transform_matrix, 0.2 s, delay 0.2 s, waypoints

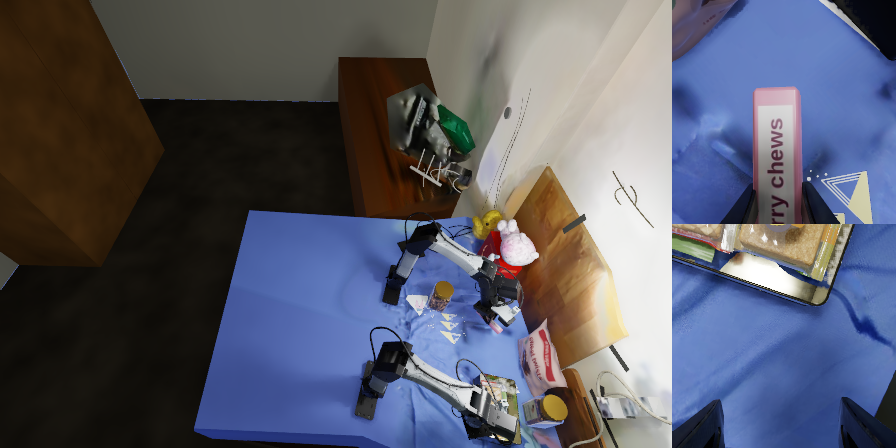R 329 -257 172, 25 12 -96, 41 -91 0, 57. L 376 110 161, 35 -28 -89, -61 -79 1, 22. Camera -34 -550 1382, -19 59 -78, 95 30 0
right matrix: 0.875 0.413 0.254 0.329 0.396 -0.911 0.115 -0.257 0.279 0.000 -0.960 0.172; gripper: 0.057
left matrix: 0.711 -0.608 0.353 0.376 -0.541 -0.794 -0.279 0.110 0.450 0.007 -0.893 0.161; gripper: 0.022

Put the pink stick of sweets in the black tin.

right matrix: 0.876 0.412 0.251 0.329 0.394 -0.911 0.118 -0.257 0.277 -0.004 -0.961 0.172; gripper: 0.058
left matrix: 0.732 -0.543 0.411 0.401 -0.486 -0.840 -0.242 0.045 0.477 -0.023 -0.879 0.165; gripper: 0.019
